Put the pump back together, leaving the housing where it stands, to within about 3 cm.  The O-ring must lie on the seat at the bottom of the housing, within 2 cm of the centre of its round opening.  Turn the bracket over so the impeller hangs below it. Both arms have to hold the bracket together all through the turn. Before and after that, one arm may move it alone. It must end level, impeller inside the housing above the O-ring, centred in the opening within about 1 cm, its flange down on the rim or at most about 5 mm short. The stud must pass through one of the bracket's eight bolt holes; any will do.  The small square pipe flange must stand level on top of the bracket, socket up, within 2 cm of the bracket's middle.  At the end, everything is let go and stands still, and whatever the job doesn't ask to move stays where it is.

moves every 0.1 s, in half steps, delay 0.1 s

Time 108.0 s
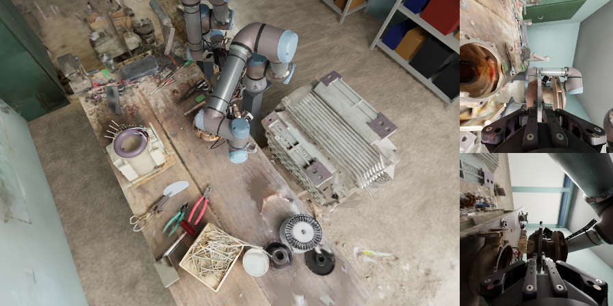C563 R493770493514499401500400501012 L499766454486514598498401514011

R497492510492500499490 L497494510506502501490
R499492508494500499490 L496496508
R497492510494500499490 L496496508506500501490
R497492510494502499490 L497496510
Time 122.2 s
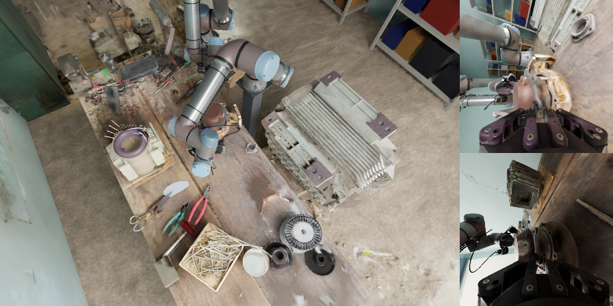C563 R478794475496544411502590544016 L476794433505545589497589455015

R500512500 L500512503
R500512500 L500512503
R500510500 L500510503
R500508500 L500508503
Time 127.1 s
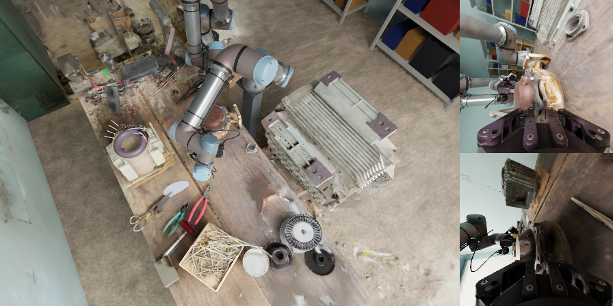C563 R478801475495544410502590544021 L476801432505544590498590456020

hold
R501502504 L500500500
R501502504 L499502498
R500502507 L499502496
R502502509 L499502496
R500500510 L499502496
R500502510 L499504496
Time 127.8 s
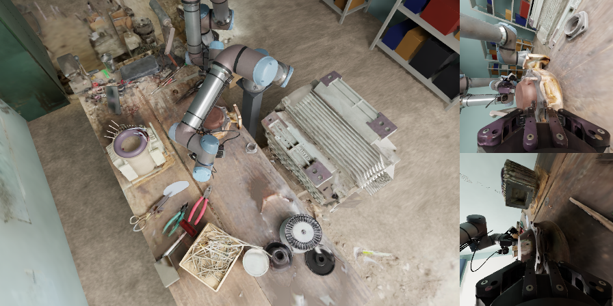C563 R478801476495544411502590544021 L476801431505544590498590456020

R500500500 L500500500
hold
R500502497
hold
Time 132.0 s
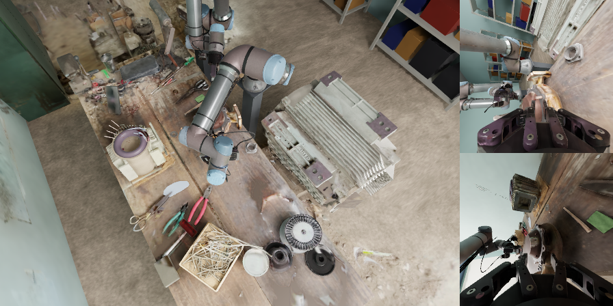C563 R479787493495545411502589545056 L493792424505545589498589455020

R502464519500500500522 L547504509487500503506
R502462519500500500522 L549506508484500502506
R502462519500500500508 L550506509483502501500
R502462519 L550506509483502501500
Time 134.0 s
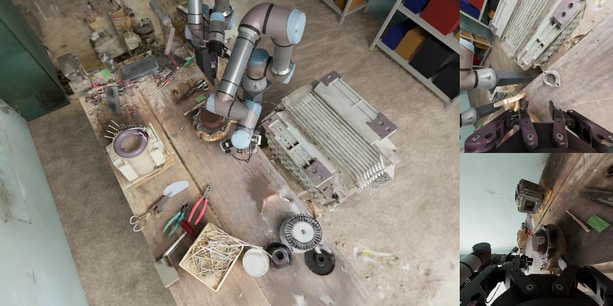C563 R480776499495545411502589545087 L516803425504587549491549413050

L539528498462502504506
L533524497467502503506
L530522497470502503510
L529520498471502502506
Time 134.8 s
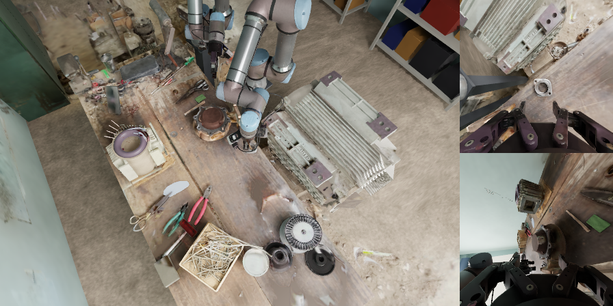C563 R480776499495545411502589545087 L523809424502597524488524404064

L519512498483500501506
L517512499484500502505
L516512498486500501505
L514510499486500501505
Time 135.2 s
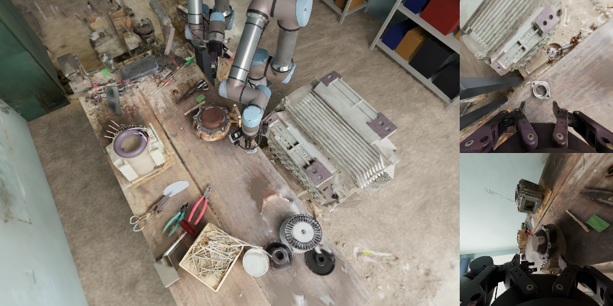C563 R480776499495545411502589545087 L526810424501599516488516402066

L514510499488500501500
L513508500488500501500
L512508499490500500500
L510508500490502500500
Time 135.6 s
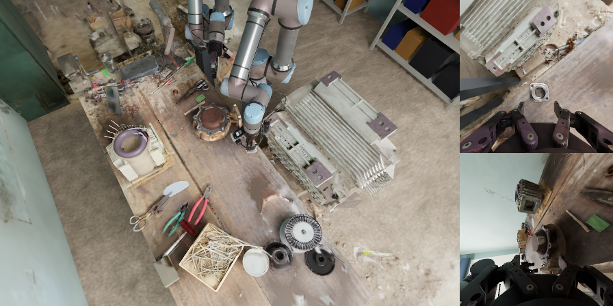C563 R480776499495545411502589545087 L527811424501599511488511401070

L510506500493502500500
L510506500493502500500
L507506500493500500500
L510506500493500500500
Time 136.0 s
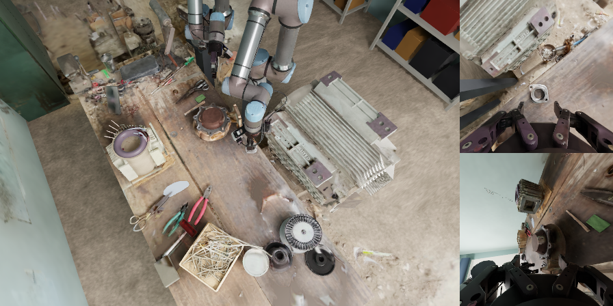C563 R480776499495545411502589545087 L528812424501600507487507401070

L507506500493500500500
L510506500493500500500
L508506501493500500500
L510506500493500500500
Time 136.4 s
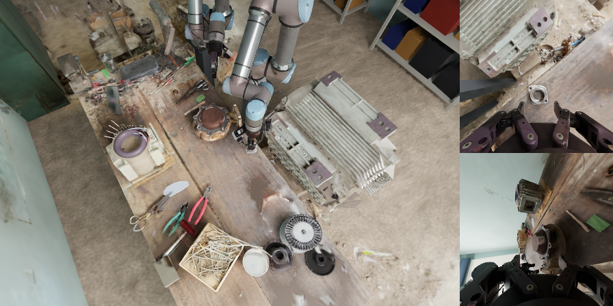C563 R480776499495545411502589545087 L529812424500600504487504401070

L510506500493500500500
L507506500
L506504501
L504504499
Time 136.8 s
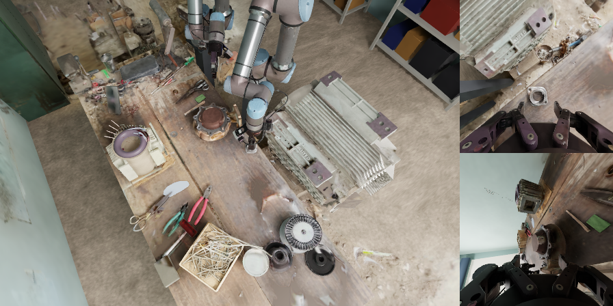C563 R480776499495545411502589545087 L530813424500600501487501401070

hold
hold
hold
hold
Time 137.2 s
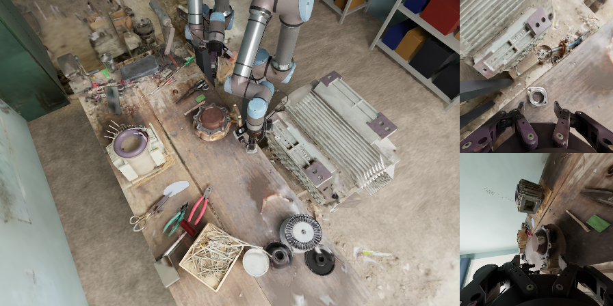C563 R480776499495545411502589545087 L530813424500600500487500401070

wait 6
L500508503
L498518504
L498524504
L496528505
L496526505
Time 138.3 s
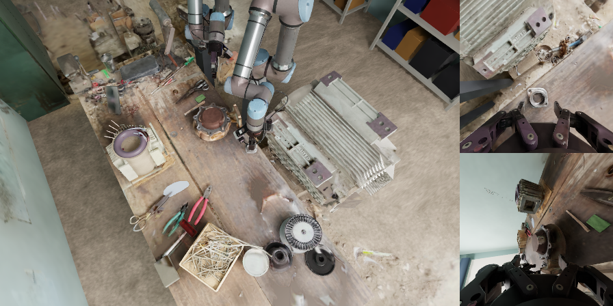C563 R480776499495545411502589545087 L530815424500600500487500401070

L498524504
L498524504
L498522501
L498522501
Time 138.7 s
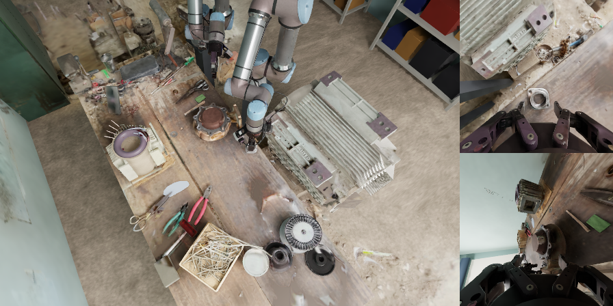C563 R480776499495545411502589545087 L530818425500600500487500401070

L498520501
L498520501
L498518501
L498516501
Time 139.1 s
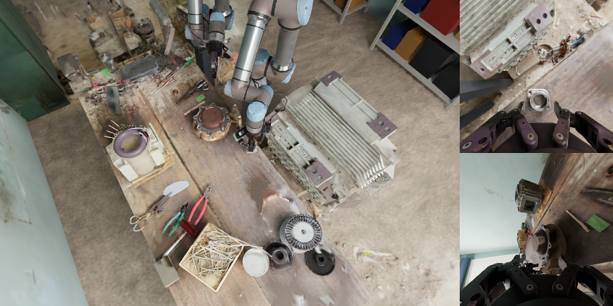C563 R480776499495545411502589545087 L530821425500600500487500401070

L498512501
L498510501
L498508501
L497508500
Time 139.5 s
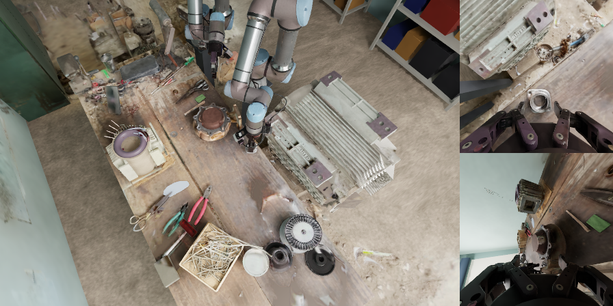C563 R480776499495545411502589545087 L530822425500600500487500401070

L497508500
L497508500
L499508498
L500508500
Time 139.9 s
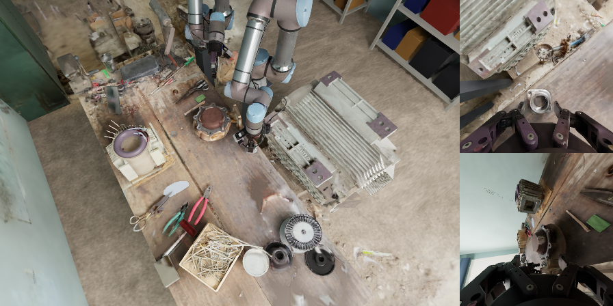C563 R480776499495545411502589545087 L530823425500600500487500401070

L500508500
L500510500
L500510500
L500510500
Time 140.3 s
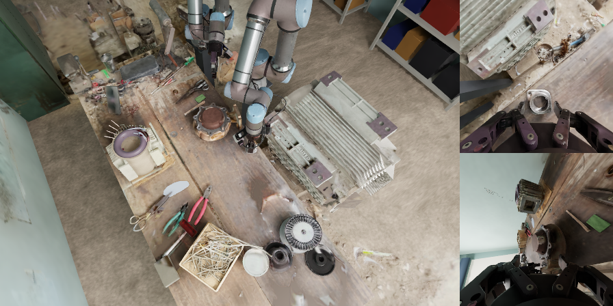C563 R480776499495545411502589545087 L530824425500600500487500401070

L500508500
L500508500
L500506500
hold
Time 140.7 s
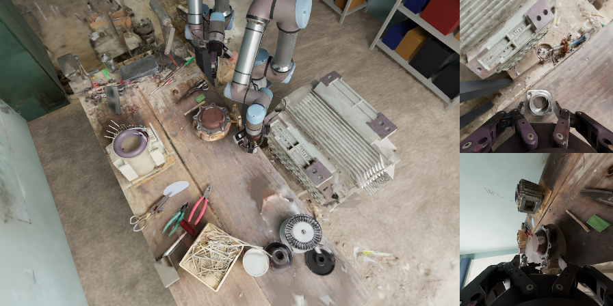C563 R480776499495545411502589545087 L530825425500600500487500401070

L500502500500500500460
L500500500500500500460
L500500500500500500460
hold
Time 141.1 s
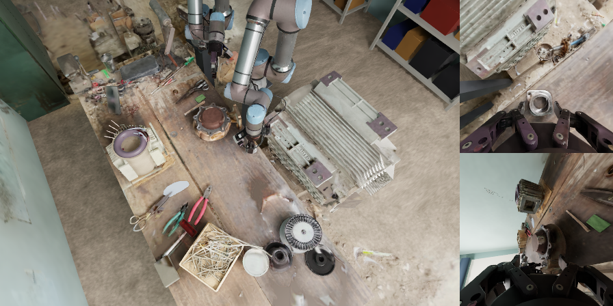C563 R480776499495545411502589545087 L530826425500600500487500401065

L499500498500500500460
L500498500500500500460
L498494501500500500460
L498494501498500501460
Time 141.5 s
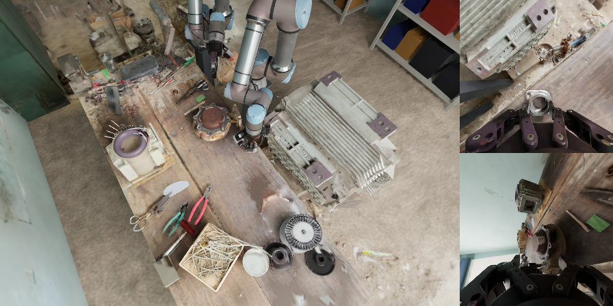C563 R480776499495545411502589545087 L530826425500600501487501401047

L498494501
L500496500
hold
hold
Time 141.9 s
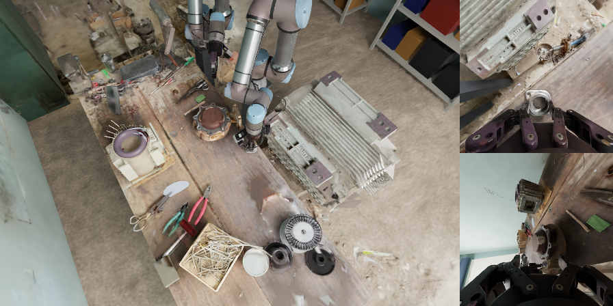C563 R480776499495545411502589545087 L530825425500600500487500401047

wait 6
L498476501
L498452501
L486408508
L473374514
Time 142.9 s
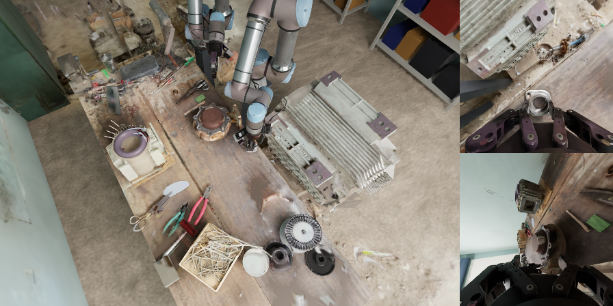C563 R480776499495545411502589545087 L530823425500600500487500401047

L448354527
L429346539
L414344549
L431382541
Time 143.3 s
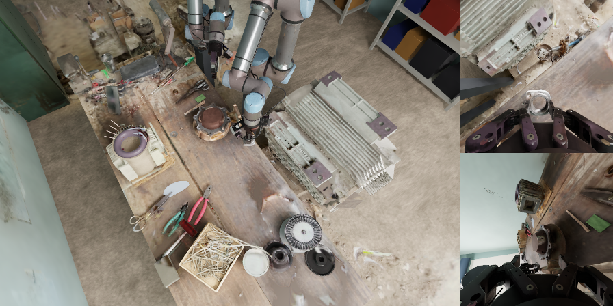C563 R480776499495545411502589545087 L525807428500600500487500401047

L425382543
L414388549
L397384559
L405408553
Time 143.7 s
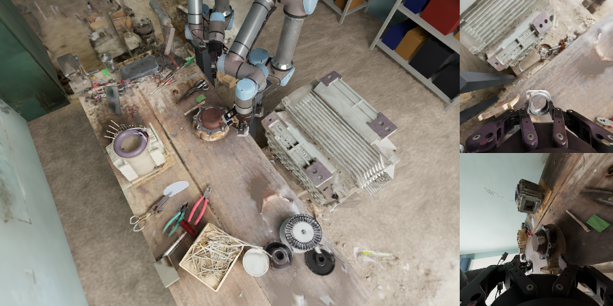C563 R480776499495545411502589545087 L515792433500600500487500401047

L418432548
L435456537
L446472531
L452480527
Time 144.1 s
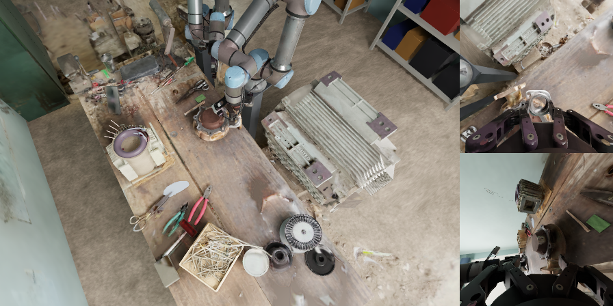C563 R480776499495545411502589545087 L505783439500600500487500401047

L454484525
L456486524
L460486523
L460490523
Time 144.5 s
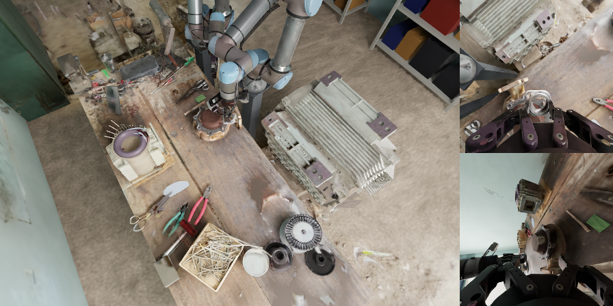C563 R480776499495545411502589545087 L499781442500600500487500401047

L460494523
L457498523
L456500524
L456502524
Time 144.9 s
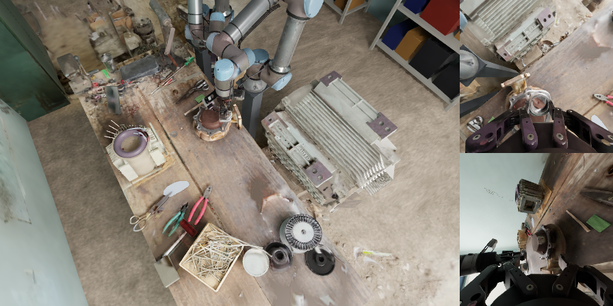C563 R480776499495545411502589545087 L494780445500600500487500401047

L456502524
L457504526
L458504525
L460506523
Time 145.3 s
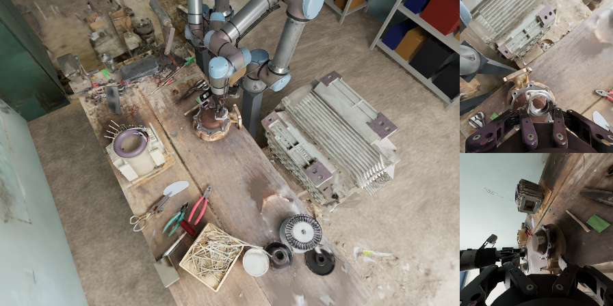C563 R480776499495545411502589545087 L489780448500600500487500401047

L463506521
L466508518
L468508517
L471510515
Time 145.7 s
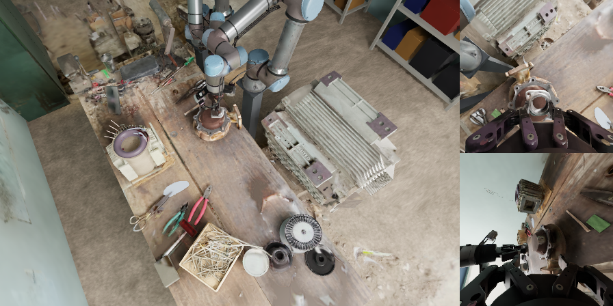C563 R480776499495545411502589545087 L485780450499600500487500401047

L474510515
L477508513
L479508511
L480508510
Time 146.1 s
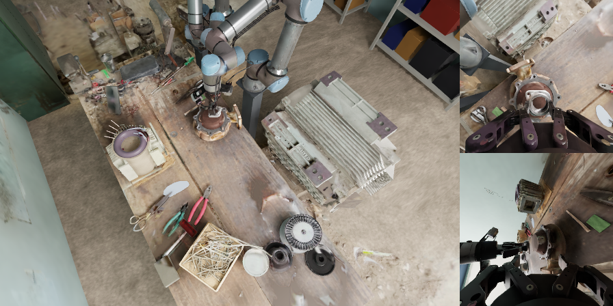C563 R480776499495545411502589545087 L481781452499600500487500401047

L483508511
L486506508
L489508506
L491510505
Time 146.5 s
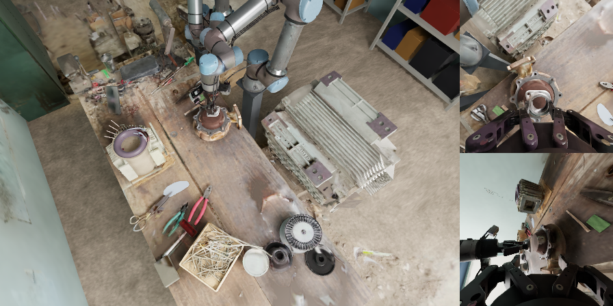C563 R480776499495545411502589545087 L479782453499600500487500401047

L494512502
L495512504
L497512502
L497512502
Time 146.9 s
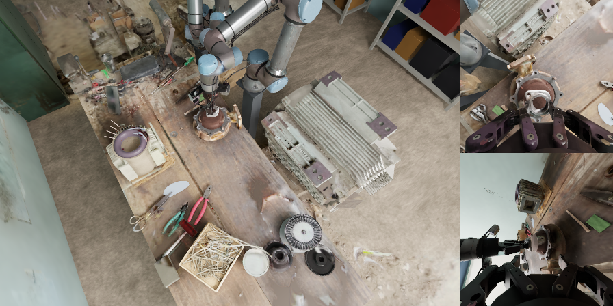C563 R480776499495545411502589545087 L479783454499600500487500401047

L497512502
L498512501
L498510501
L498510501
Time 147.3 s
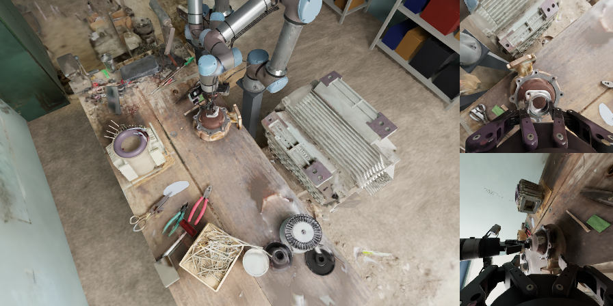C563 R480776499495545411502589545087 L478784454499600500487500401047

L498510501
L497510502
L496510501
L496510501
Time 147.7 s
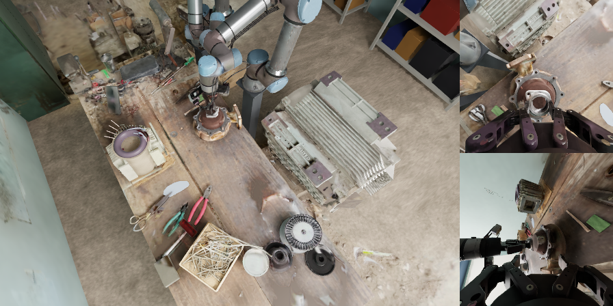C563 R480776499495545411502589545087 L478785454499600500487500401047

L497510500
L498508501
L498506501
L498506501
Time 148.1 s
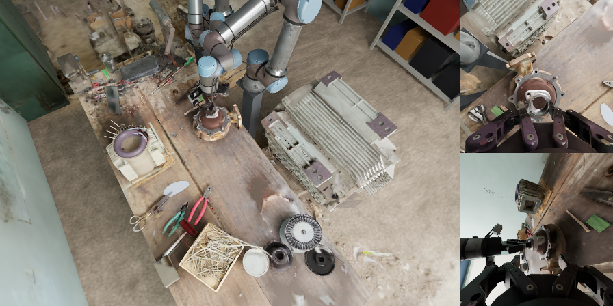C563 R480776499495545411502589545087 L478785454499600500487500401047

L498504501
hold
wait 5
R501508492500500500481
R503518485500500500481
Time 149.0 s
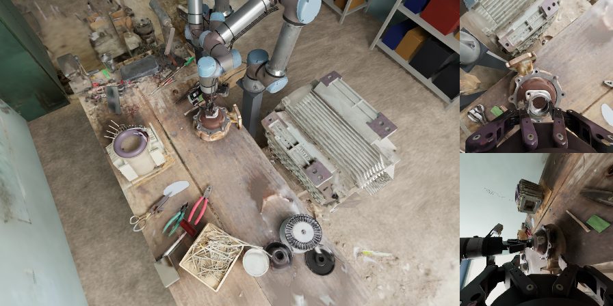C563 R480776499495545411502589545087 L478786454500600500487500401047

R506528478500500500481
R508534474
R509528478500500500495
R509530475500500500470
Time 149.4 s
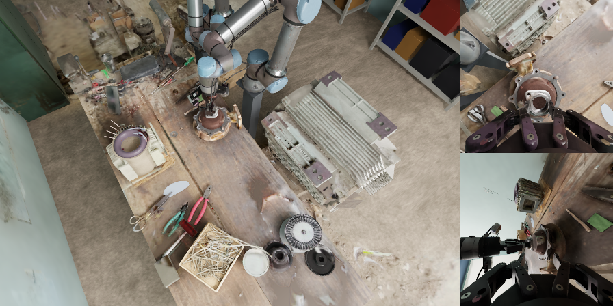C563 R480779496495545411502589545068 L478786454500600500487500401047

R509532475500500500470
R509534473500500500470
R509538473
R511538471500500500484
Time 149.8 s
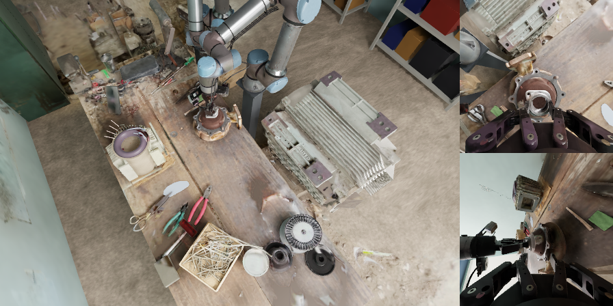C563 R481782494495545411502589545047 L478786454500600500487500401047

R511540471
R509536473
R509536473500500500472
R509536473500500500472
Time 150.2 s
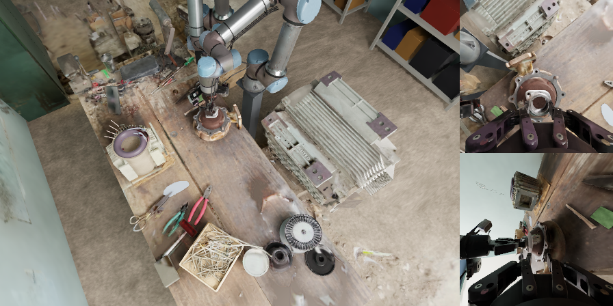C563 R482787490495545411502589545038 L478786454500600500487500401047

R511538471500500500472
R511538471
R511540471500500500485
R511538471
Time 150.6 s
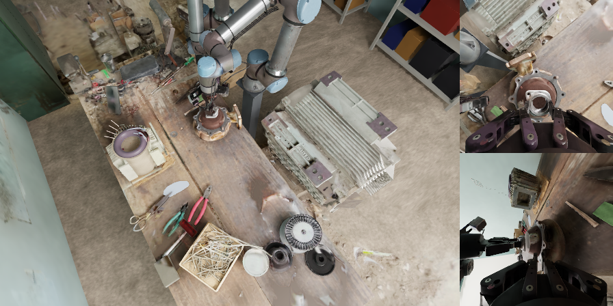C563 R483791487495545411502589545010 L478786454500600500487500401047

R509534475
R508530474500500500489
R506528475500500500490
R504526476500500500490
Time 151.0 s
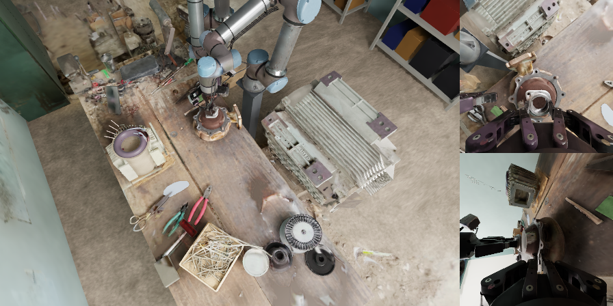C563 R484795484495545411502589545010 L478786454500600500487500401047

R506524478
R504522479
R503516485
R503514485
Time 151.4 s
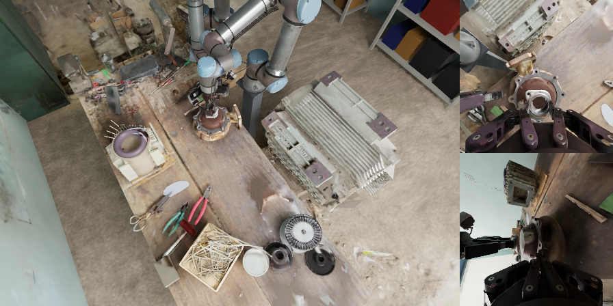C563 R485798481495545411502590545000 L478786454500600500487500401047

R502512486
R501512484
R501512484
R502512486
